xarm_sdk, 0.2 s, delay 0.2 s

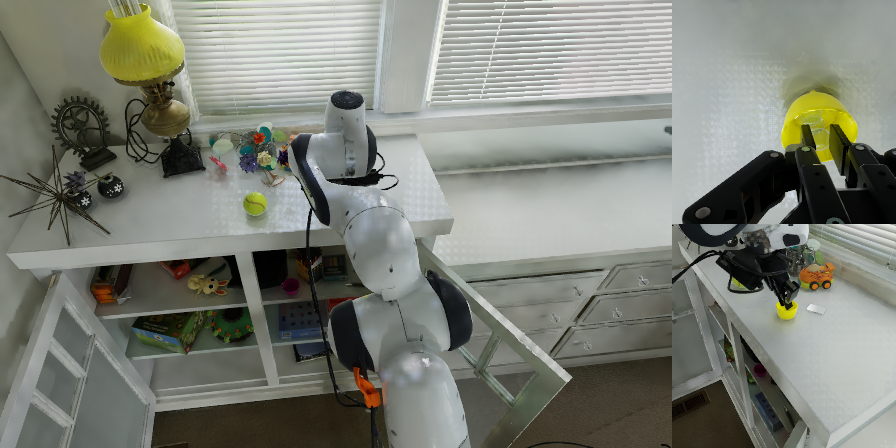R 797 -171 44, 31 -6 -95, 21 98 1, 18. Camera -16 192 793, 64 -29 -71, -41 -91 1
arm.set_servo_cartesian([797.1, -171.4, 43.7, 179.6, 18.6, 167.6])
arm.set_gripper_position(174)

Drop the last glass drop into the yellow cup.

arm.set_servo_cartesian([799.0, -171.9, 40.2, 179.8, 19.7, 167.7])
arm.set_gripper_position(320)
